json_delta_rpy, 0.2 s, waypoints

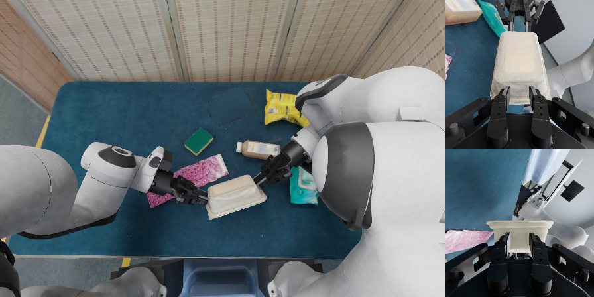R 305 -147 143, -54 79 -29, -64 -16 75, 30. L 262 33 149, -29 -85 -44, -64 -17 75, 30. Camera 125 -34 867, 38 0 -93, -4 -100 -1

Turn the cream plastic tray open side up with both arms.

{"right": {"position": {"x": -5.9, "y": 4.2, "z": 0.0}, "rotation": {"roll": 0.6, "pitch": 8.3, "yaw": -4.6}}, "left": {"position": {"x": 3.9, "y": -2.1, "z": -2.0}, "rotation": {"roll": -5.8, "pitch": 6.6, "yaw": 2.3}}}
